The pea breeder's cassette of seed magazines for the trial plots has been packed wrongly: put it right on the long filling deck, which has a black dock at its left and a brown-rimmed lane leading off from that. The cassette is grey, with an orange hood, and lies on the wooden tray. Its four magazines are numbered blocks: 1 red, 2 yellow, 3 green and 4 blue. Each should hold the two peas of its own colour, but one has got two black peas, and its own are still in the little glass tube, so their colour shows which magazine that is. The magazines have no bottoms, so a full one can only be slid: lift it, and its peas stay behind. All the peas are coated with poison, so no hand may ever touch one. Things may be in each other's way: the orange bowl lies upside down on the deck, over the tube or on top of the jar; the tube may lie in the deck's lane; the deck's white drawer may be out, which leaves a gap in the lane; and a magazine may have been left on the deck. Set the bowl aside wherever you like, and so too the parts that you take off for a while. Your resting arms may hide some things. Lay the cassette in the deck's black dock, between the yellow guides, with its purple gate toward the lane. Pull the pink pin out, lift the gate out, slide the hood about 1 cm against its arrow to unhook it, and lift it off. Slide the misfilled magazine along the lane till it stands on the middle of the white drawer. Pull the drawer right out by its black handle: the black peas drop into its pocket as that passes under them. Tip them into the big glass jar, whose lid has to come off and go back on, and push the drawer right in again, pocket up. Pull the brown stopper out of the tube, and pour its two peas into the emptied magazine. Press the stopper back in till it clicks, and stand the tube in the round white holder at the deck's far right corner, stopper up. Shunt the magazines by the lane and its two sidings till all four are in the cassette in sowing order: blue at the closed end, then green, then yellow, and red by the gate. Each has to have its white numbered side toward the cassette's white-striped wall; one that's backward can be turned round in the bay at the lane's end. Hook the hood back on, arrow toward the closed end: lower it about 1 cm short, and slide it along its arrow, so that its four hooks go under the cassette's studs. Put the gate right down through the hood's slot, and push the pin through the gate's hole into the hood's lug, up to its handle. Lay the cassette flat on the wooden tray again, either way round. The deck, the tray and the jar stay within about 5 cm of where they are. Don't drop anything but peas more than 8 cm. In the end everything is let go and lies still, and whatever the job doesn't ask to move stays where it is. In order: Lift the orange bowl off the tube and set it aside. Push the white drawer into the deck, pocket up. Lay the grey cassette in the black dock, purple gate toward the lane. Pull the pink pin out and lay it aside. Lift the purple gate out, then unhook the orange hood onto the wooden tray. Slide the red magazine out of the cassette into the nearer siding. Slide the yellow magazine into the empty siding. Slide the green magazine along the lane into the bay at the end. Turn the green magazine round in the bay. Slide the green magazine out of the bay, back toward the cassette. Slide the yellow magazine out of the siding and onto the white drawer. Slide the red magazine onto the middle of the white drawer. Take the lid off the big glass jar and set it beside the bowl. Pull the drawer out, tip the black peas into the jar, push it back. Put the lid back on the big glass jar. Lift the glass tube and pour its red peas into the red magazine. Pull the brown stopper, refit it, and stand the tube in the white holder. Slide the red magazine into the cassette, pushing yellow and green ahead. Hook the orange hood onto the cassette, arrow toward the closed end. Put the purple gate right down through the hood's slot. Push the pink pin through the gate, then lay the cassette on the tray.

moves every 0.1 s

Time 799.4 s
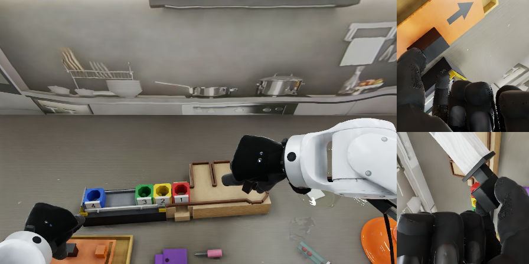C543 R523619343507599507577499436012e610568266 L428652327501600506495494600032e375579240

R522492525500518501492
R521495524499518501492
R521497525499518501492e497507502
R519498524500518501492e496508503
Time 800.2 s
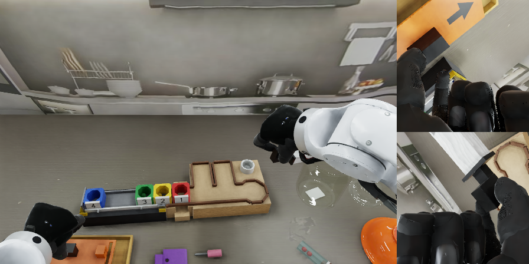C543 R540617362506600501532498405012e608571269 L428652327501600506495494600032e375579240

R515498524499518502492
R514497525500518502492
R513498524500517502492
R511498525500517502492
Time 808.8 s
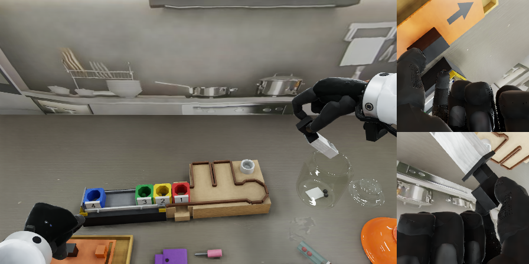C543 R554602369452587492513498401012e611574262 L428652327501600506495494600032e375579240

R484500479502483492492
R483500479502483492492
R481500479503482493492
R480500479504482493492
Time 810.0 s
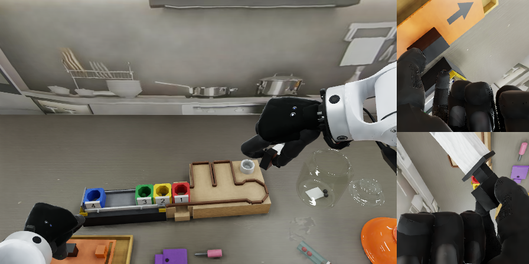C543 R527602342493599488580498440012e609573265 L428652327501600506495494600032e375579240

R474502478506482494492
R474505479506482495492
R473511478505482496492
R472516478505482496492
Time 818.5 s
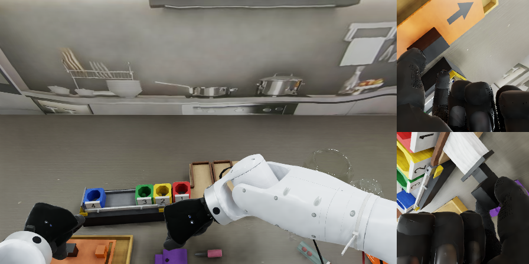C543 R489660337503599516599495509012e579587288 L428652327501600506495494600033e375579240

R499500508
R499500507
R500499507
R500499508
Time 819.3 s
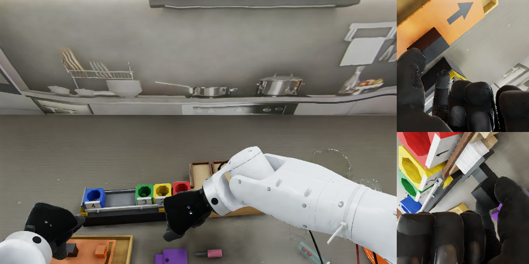C543 R489660341503599516599495509012e575586290 L428652327501600506495494600033e375579240

R500500500
hold
hold
hold
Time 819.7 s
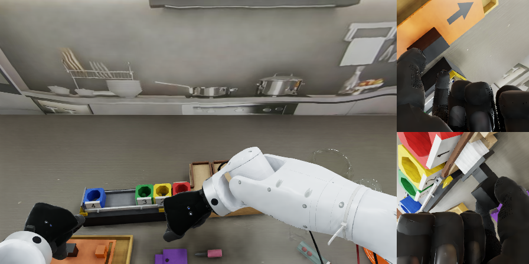C543 R489660341503599516599495510012e575586290 L428652327501600506495494600033e375579240

hold
R501499499499499500493
R502499496498499500493
R501499500
R500499504
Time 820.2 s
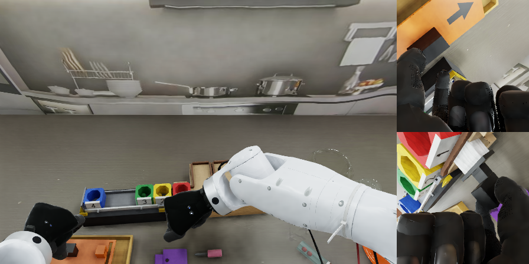C543 R489660341503599514599495510012e575586290 L428652327501600506495494600033e375579240

R500500506
R500500506
R500500507
R500500506
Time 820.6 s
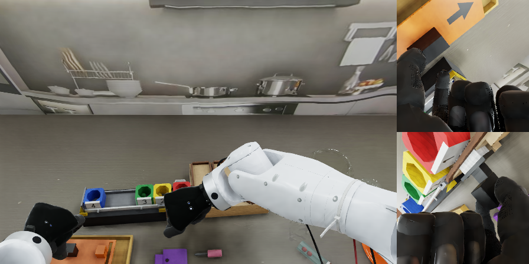C543 R489660344503599514599495510012e573586291 L428652327501600506495494600033e375579240

R500500506
R500500507
R500500507
R500500504
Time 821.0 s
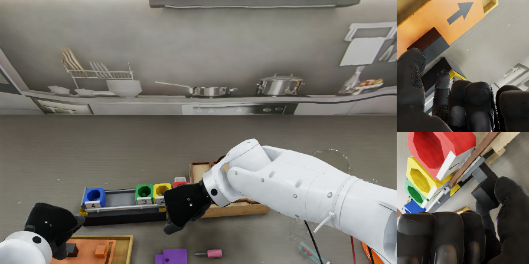C543 R489660345503599513599496511012e571585292 L428652327501600506495494600033e375579240

R500500500
R500500500
hold
hold
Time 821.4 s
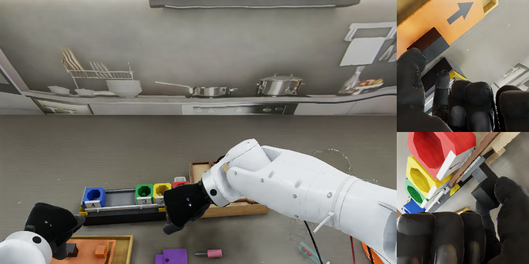C543 R489660345503599514599495511012e571585292 L428652327501600506495494600033e375579240

hold
R500500501499500500522
R500500501499500500522
R500500500500500500513
hold
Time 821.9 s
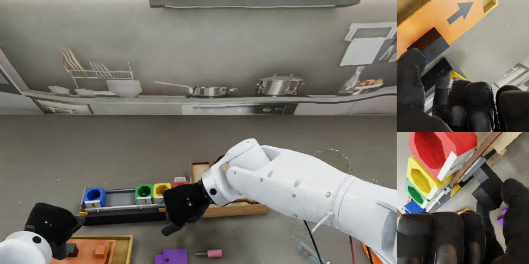C543 R488660346503599513599496511027e570585293 L428652327501600506495494600033e375579240

hold
hold
hold
R509480501500502500500
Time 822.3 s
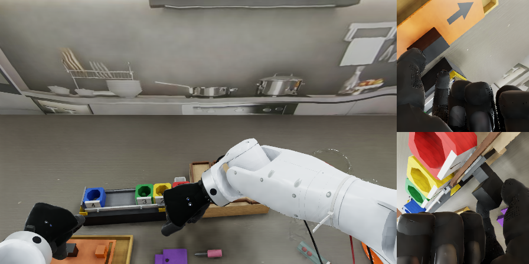C543 R489659345503599513599495510027e572585292 L428652327501600506495494600033e375579240

R516459502500503500500
R525462506500505501500
R530476506500506501500
R535486504499507500500
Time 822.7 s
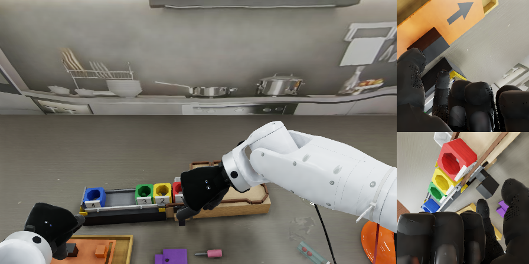C543 R499647347503599512600496503027e583580289 L428652327501600506495494600033e375579240

R522491503499505500500
R522491502500505500500
R527488502499506500500
R535487504499507500500
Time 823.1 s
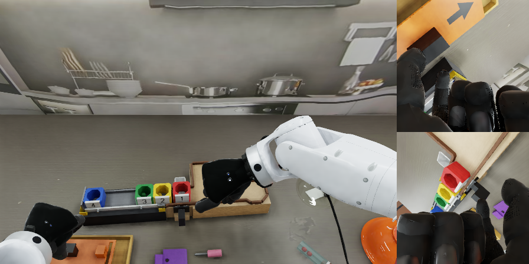C543 R510642349504599511600496494027e591578285 L428652327501600506495494600033e375579240

R522491503500504500500
R523491503500505500500e514488493
R528488503499506500500e517485491
R537486506499507499500
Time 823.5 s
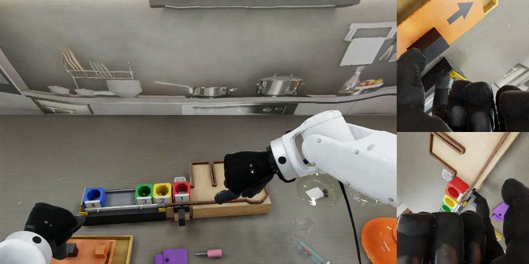C543 R521638350505599510599497486027e597574281 L428652327501600506495494600033e375579240

R523491503499504500500
R522490503500505500500
R527488503500506500500
R535486505500507500500
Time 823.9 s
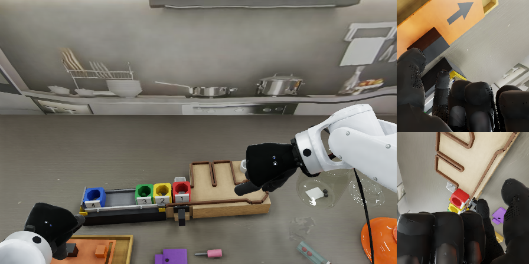C543 R532634352505599509597497478027e603571277 L428652327501600506495494600033e375579240

R522490503499505500500
R522491503499505500500
R528491504499507501500
R537490506499509501500
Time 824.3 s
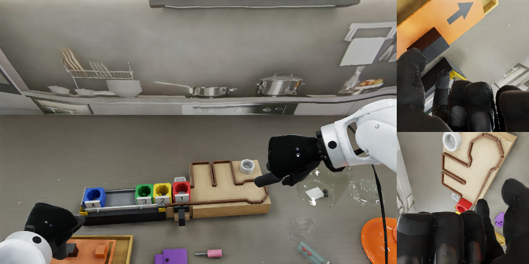C543 R543630354505600508595497469027e607568272 L428652327501600506495494600033e375579240

R524493504500506500500e508489492
R524495504500506500509e507489493
R530496504499508500509
R538496506499511500505
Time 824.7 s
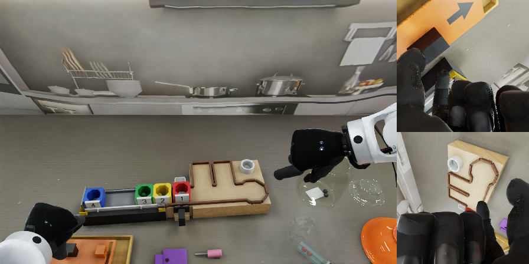C543 R554627355506600507591498459035e610564269 L428652327501600506495494600033e375579240

R525497505500507500500
R525499505500507501509
R530500506499510501509
R538500507499512501505
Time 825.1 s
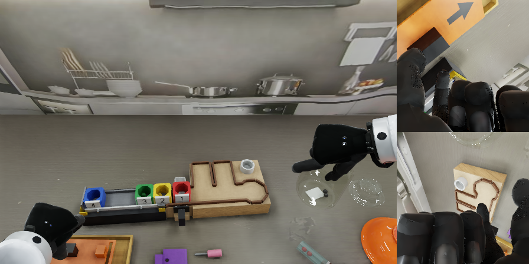C543 R565627358505600505585498448043e612563265 L428652327501600506495494600033e375579240

R525500504499508501500
R525501504499508500510
R530501506499510501509
R538501507499512501500
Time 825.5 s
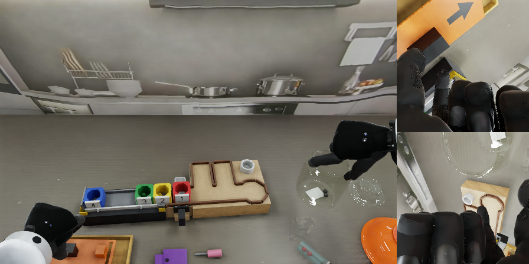C543 R577626360504600504578499437051e613563263 L428652327501600506495494600033e375579240

R526501505500508500500
R525501505500508500510
R530501506499510501510
R538501507499512501505
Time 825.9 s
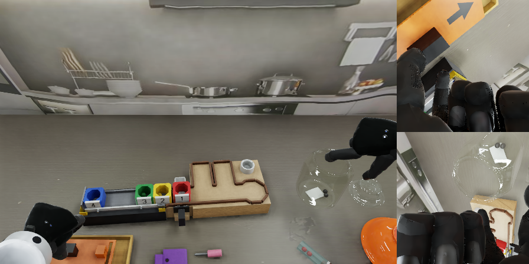C543 R588627363504600503569499427060e614562262 L428652327501600506495494600033e375579240

R525501504499508500500
R525503504499508500509
R530504507500511501509
R536506508500513501500
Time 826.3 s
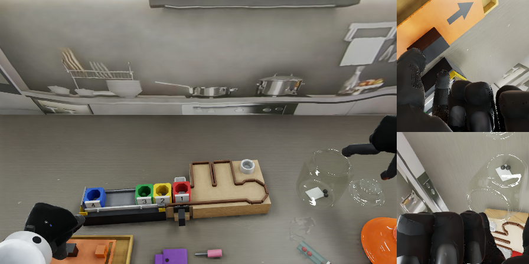C543 R601627366503600502557499418068e614563262 L428652327501600506495494600033e375579240

R521504504499507501500
R518511505499508501506
R521519508499512501506
R525523507499513501500
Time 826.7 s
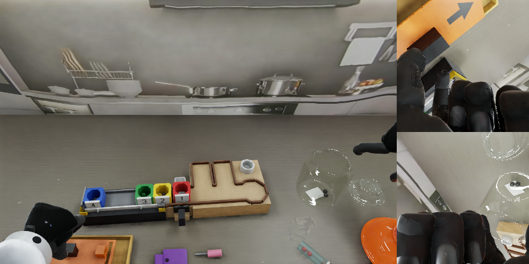C543 R610632368502600501544500410073e612565264 L428652327501600506495494600033e375579240

R518527506499511501500
R513532506499511501500
R509534505499510501500
R506525503499507501500
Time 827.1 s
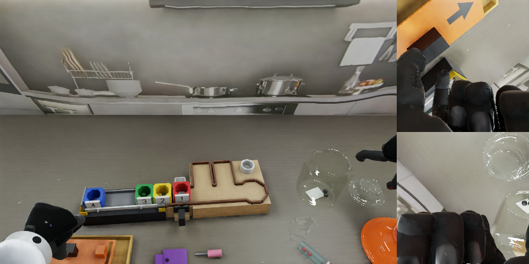C543 R616643371501600500531500405073e609570267 L428652327501600506495494600033e375579240

R504520502500505501500
R503519503500505501500
R502519502499505501500
R501515503500504500500
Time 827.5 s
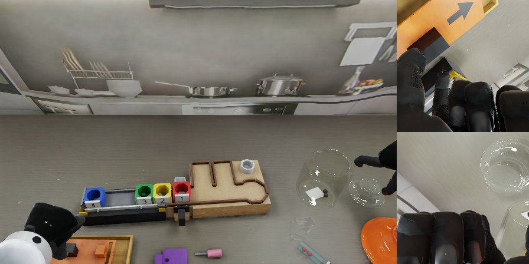C543 R617650372500600500525500403074e607573269 L428652327501600506495494600033e375579240

R501512502500503500500
R500511501
R501509501500502501500
R501508501500503500500
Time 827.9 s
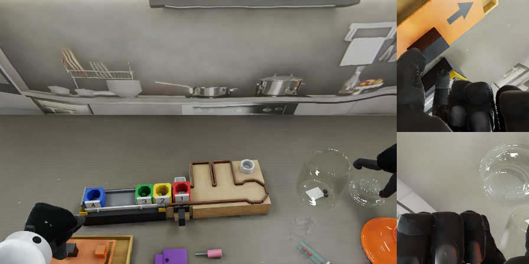C543 R618654373500600500521500402074e604576271 L428652327501600506495494600033e375579240

R500508501
R499508501500501501500
R499506501
R499504500
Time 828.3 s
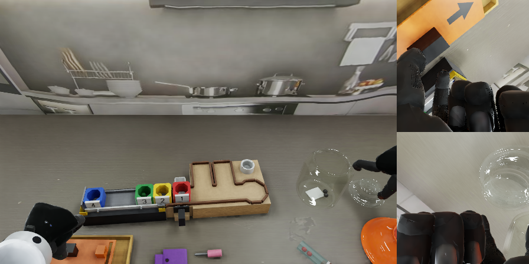C543 R619656373500600500518500402074e603577272 L428652327501600506495494600033e375579240

R498502500
R498501500
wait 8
R500508499
R499515499
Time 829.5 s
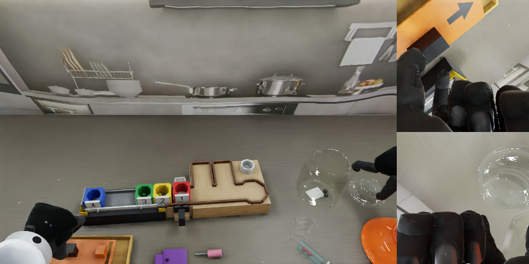C543 R618658373499600500519500402074e601578274 L428652327501600506495494600033e375579240

R499519499
R500519500
R502511500499501499460
R502504499499501499460
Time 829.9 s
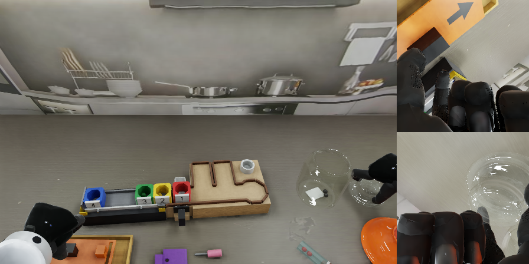C543 R617664373500600500519500402055e596582277 L428652327501600506495494600033e375579240

R502500499500501500460
R502500499500501500460
R502500500500501500460
R502484500
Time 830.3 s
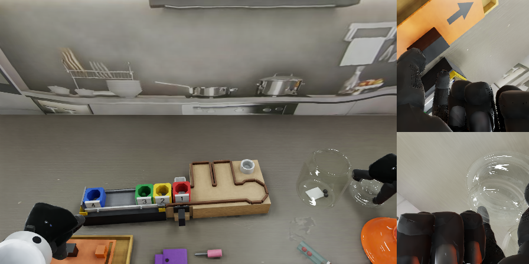C543 R617663373499600499518499402054e598581276 L428652327501600506495494600033e375579240

R501468500
R497451502
R492444504
R488440504
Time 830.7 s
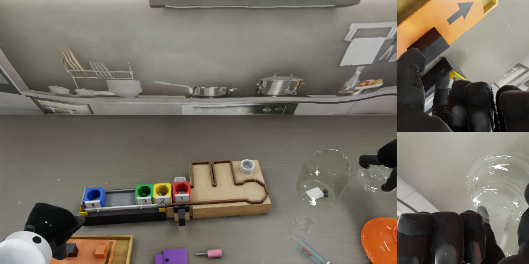C543 R616646372500600498517498402054e608572267 L428652327501600506495494600033e375579240

R488439503
R480444504
R472448505
R465467504
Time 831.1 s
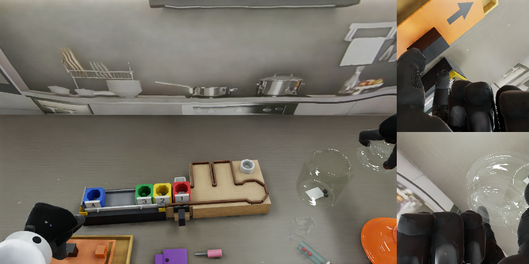C543 R607627373500600498517498402054e613565261 L428652327501600506495494600033e375579240

R464483504
R466494502
R477496501
R481499501
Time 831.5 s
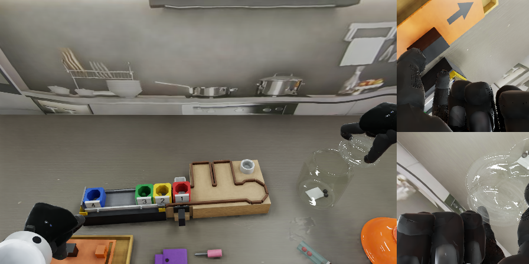C543 R596624374500600499518499402054e614564261 L428652327501600506495494600033e375579240

R482502501
R481503501
R485503501
R489502501
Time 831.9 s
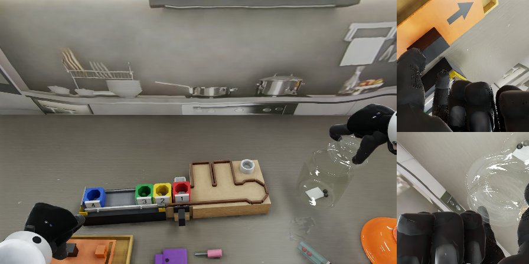C543 R589626374500600499518499402054e613565262 L428652327501600506495494600033e375579240

R491501501
R492501501500499501490
R492501501
R492501500
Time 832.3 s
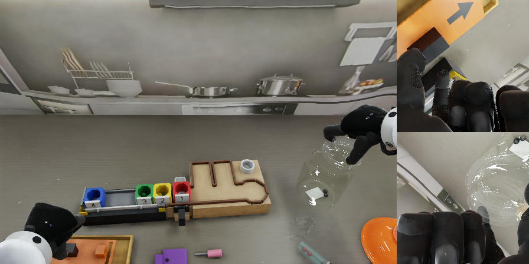C543 R586626374499600499519499402054e613566263 L428652327501600506495494600033e375579240

R492501500
R495500500
R498500501
Re499505499
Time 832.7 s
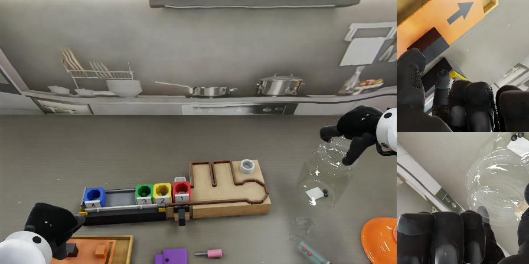C543 R585627374499600499519499402054e612566263 L428652327501600506495494600033e375579240

hold
hold
hold
R500498500
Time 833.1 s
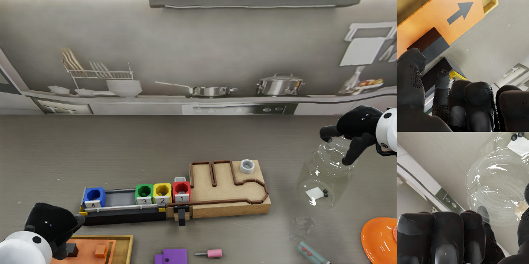C543 R585627374499600499519499402054e612567263 L428652327501600506495494600033e375579240

hold
hold
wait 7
R499501500
R498503500
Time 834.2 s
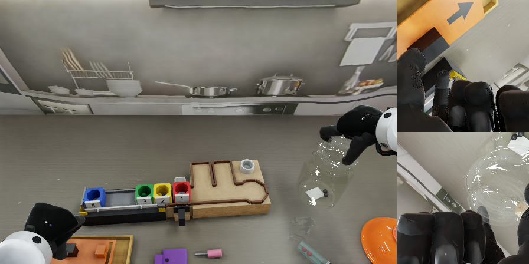C543 R584627374499600499519500402054e612567263 L428652327501600506495494600033e375579240

R497504500
R495505500
R496505499
R497505499
